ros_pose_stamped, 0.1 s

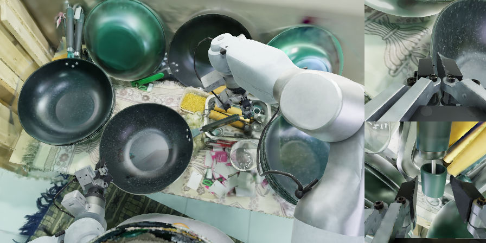R 550 -158 121, -8 -39 -92, 87 42 -26, 37. L 303 306 80, 80 26 -54, 47 -84 29, 6. Camera 131 -7 939, 39 7 -92, 19 -98 0
right_pose: {position: {x: 0.5496, y: -0.1577, z: 0.1214}, orientation: {x: 0.501, y: 0.840, z: -0.194, w: 0.069}}
right_gripper: {position: 0.0368}
left_pose: {position: {x: 0.3034, y: 0.3058, z: 0.0797}, orientation: {x: 0.830, y: 0.287, z: 0.479, w: 0.009}}
left_gripper: {position: 0.0061}

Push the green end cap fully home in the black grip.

right_pose: {position: {x: 0.5484, y: -0.1593, z: 0.1217}, orientation: {x: 0.500, y: 0.841, z: -0.193, w: 0.067}}
right_gripper: {position: 0.0399}
left_pose: {position: {x: 0.3034, y: 0.3058, z: 0.0797}, orientation: {x: 0.830, y: 0.286, z: 0.479, w: 0.009}}
left_gripper: {position: 0.0000}
